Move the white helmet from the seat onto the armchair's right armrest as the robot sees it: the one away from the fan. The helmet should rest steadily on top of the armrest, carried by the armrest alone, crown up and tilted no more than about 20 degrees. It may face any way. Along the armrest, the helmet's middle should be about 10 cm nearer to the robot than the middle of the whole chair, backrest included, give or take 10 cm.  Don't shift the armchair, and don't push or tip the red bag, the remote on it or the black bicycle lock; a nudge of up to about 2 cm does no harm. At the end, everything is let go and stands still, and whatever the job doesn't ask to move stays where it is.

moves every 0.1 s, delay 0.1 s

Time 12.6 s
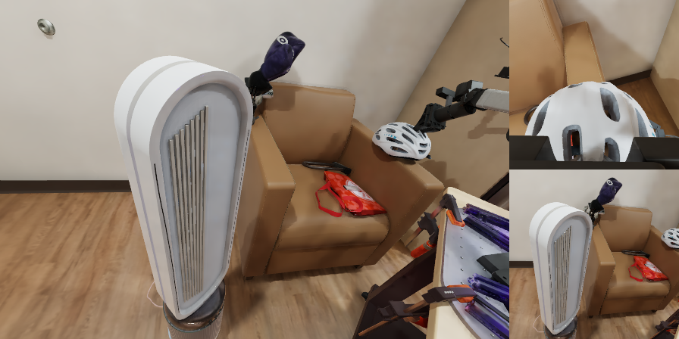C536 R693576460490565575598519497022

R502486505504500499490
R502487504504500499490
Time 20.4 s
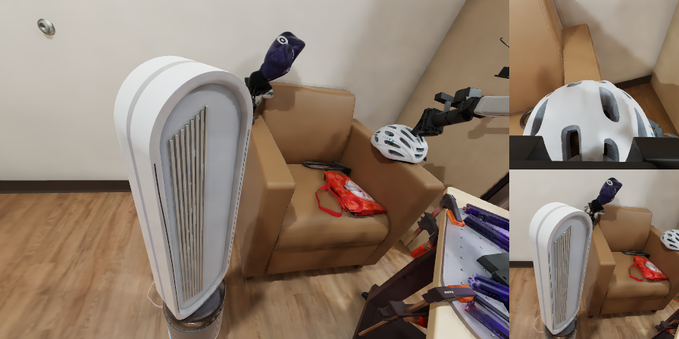C536 R694580460489561578598518499027

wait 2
R500495501
R501491501
R502483500
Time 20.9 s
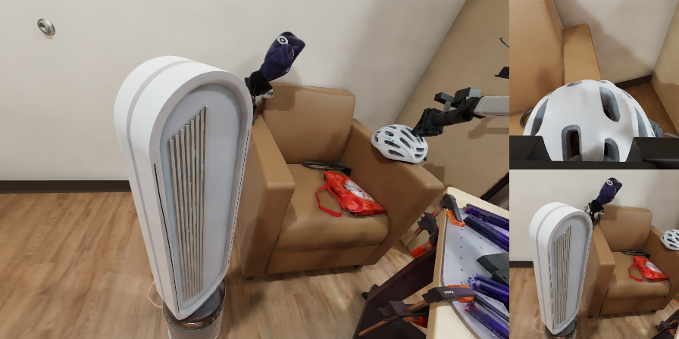C536 R694580460489562578598518499027

R504475501
R505468501
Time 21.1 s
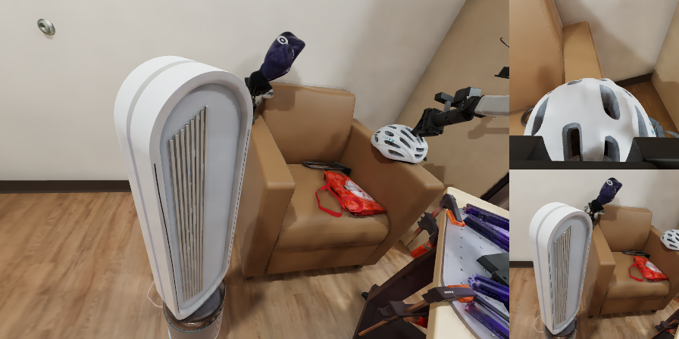C536 R693579459489562577598518499027

R506465499
R507465490
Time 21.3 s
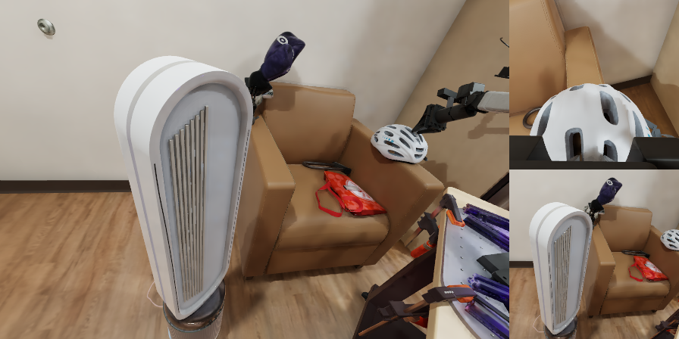C536 R694575460489561578598518500027

R508466481
R510460471
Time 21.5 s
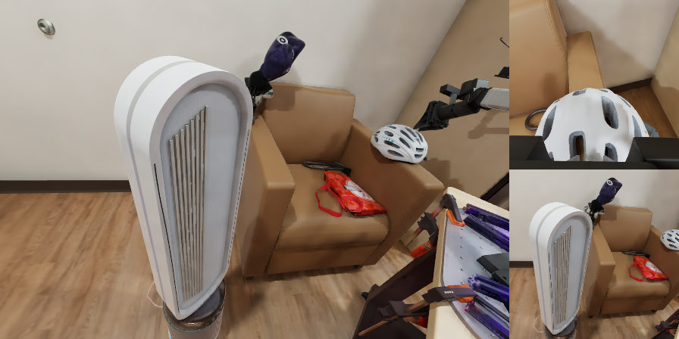C536 R694573458488563577598519500027

R511447467
R510440469505501498540
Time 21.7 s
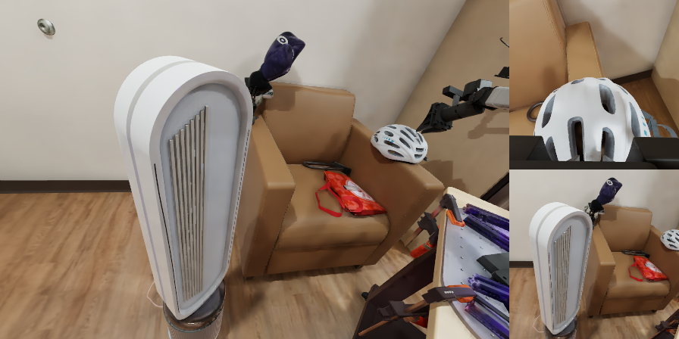C536 R695572454488565575598520499027

R509441473507500498540
R506453479506500498535
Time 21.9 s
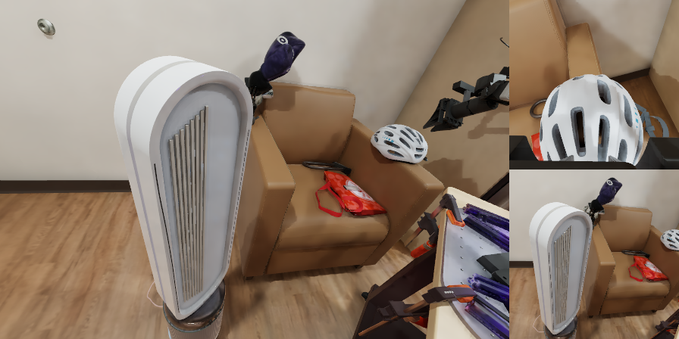C536 R696565449488565575598519499050

R505466485505500498513
R504477492504500499500
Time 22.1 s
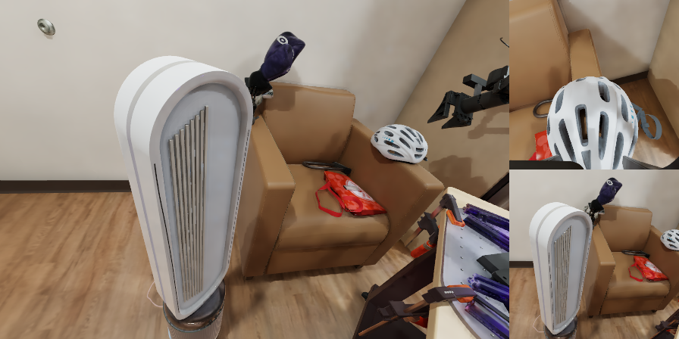C536 R697560445488563576598519499072

R503482497503500499500
R504482500504500499500
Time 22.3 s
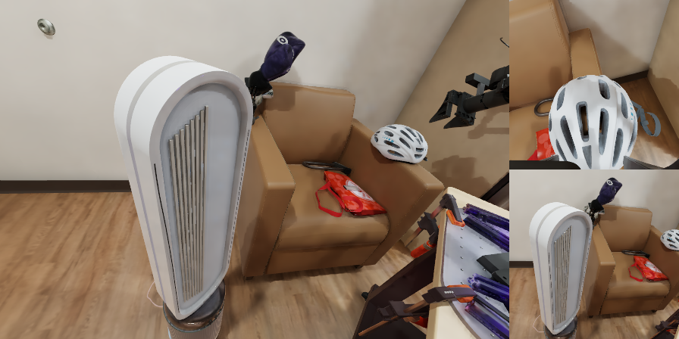C536 R697559444488564576598519499073

R504481500504500498500
R504481500504501498500
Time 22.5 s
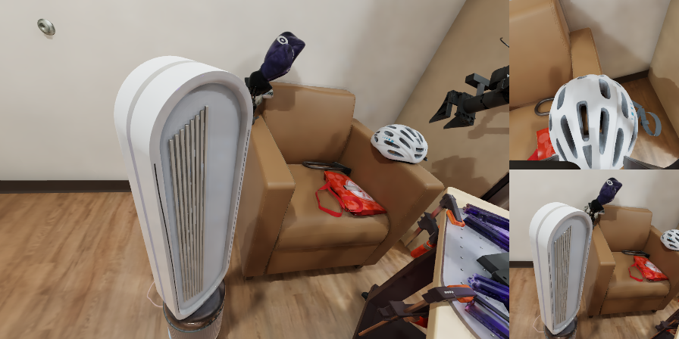C536 R697559444488564576598519500073

R504481500504501498500
R504481500504501499500
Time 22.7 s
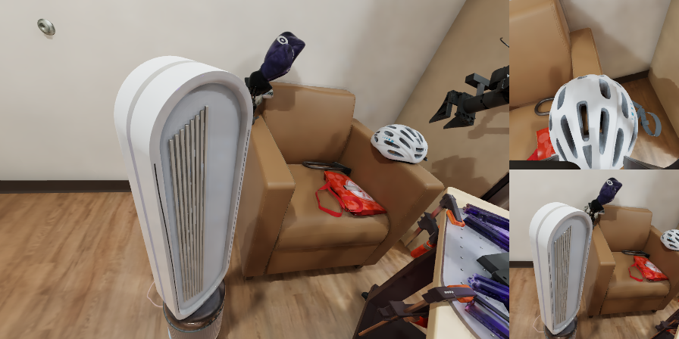C536 R697559444488564576598519500073

R504483500504501499500
R503488501503501499500
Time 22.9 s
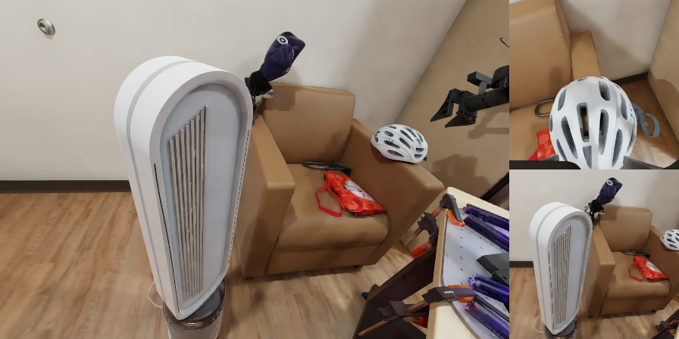C536 R697557443488563577598519500073

R501495501
R499501502
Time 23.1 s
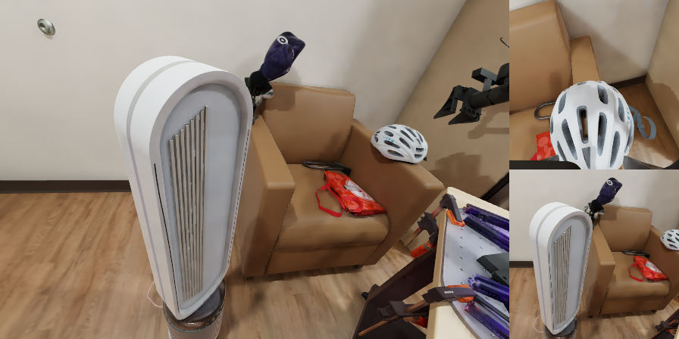C536 R698554443489561579598518500073

R499504502
R499504501
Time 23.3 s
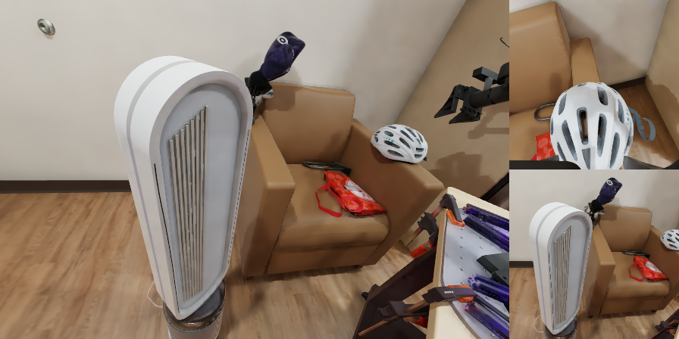C536 R698553443489561579598518500073

R499504501
R499504501
R499505500
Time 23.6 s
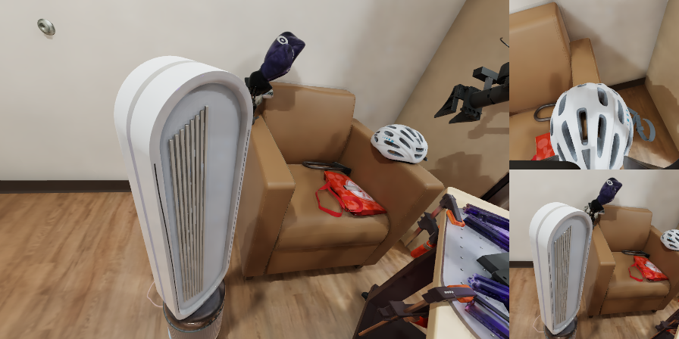C536 R698553444489560579598518500073

R499504500
R500504500
R500503500
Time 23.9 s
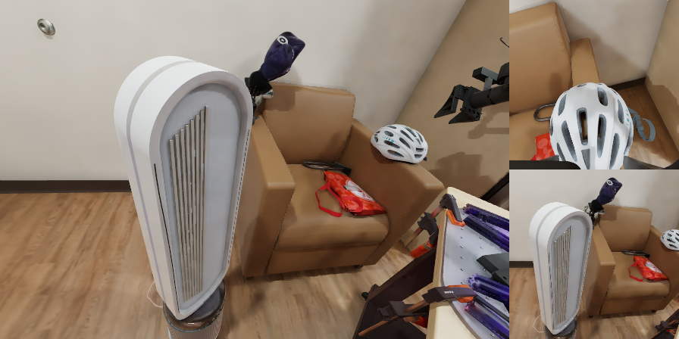C536 R698554444489560579598518500073

R500503500
R500503500
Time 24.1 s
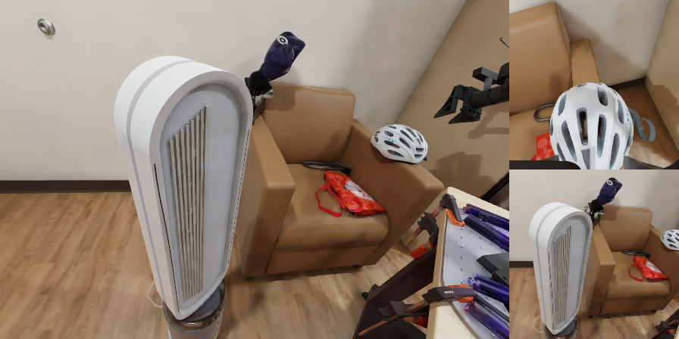C536 R698554444489560579598518500073

R500503500
R501503500
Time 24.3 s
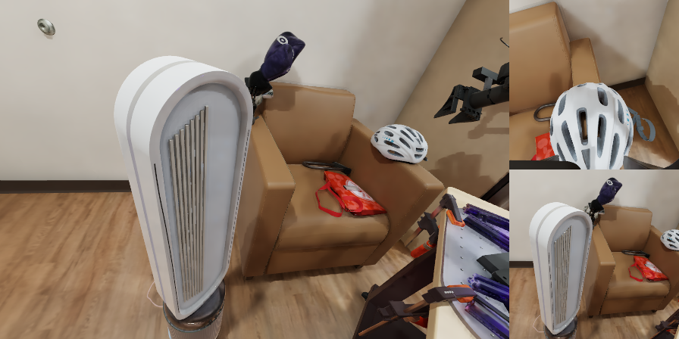C536 R698554444489560579598518500073

R501503500
R500503500
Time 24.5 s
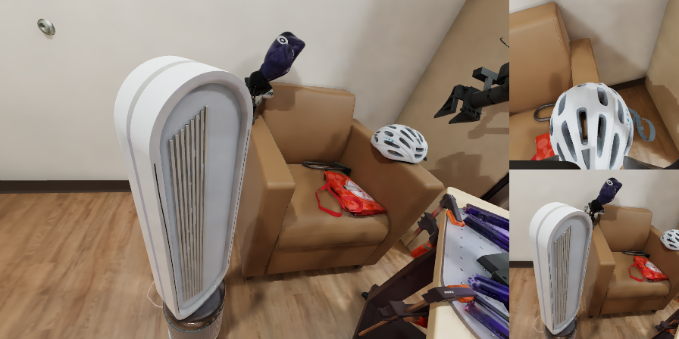C536 R698554444489560579598518500073

R500503500
R500503500
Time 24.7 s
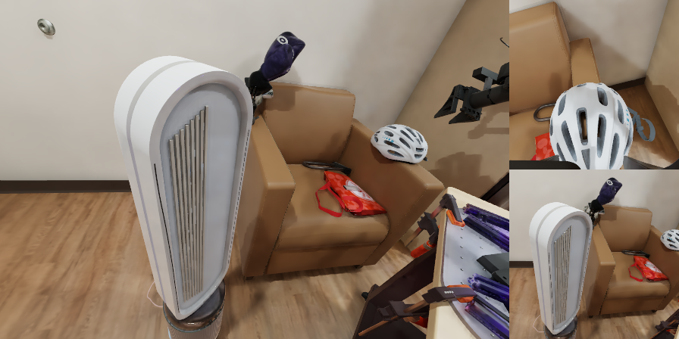C536 R698554444490561579598518500073

R500502500
R500502500
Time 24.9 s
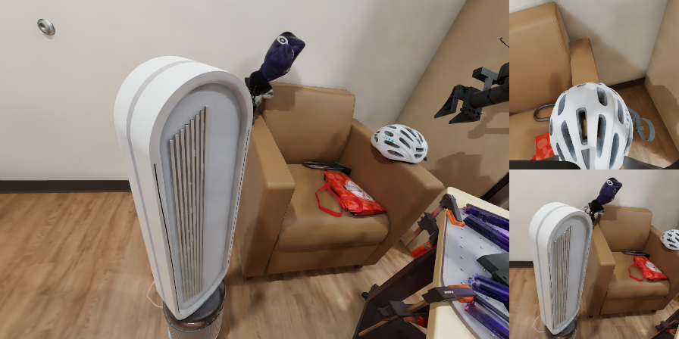C536 R698554444490561579598517500073

R500502500
R500502500
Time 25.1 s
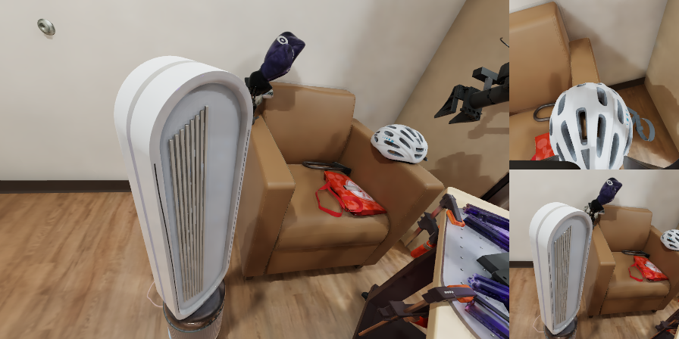C536 R698554444490561579598517500073

hold
R500502500
R500502500
done
